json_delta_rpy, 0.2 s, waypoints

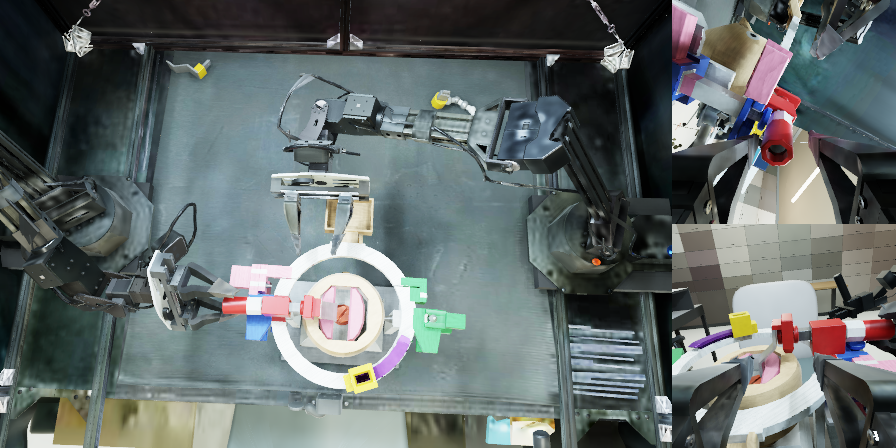R -81 30 250, -100 3 1, 2 99 -10, 45. L -165 149 238, -2 -100 3, 48 2 88, 41. Camera -254 -10 1008, 27 1 -96, 4 -100 0

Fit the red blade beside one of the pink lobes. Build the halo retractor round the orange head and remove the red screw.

{"right": {"position": {"x": 76.4, "y": -28.3, "z": -10.9}, "rotation": {"roll": -6.4, "pitch": -4.2, "yaw": -12.3}, "grip": 0.78}, "left": {"position": {"x": 0.6, "y": 1.2, "z": -4.8}, "rotation": {"roll": 1.1, "pitch": 29.0, "yaw": -1.2}, "grip": 0.70}}
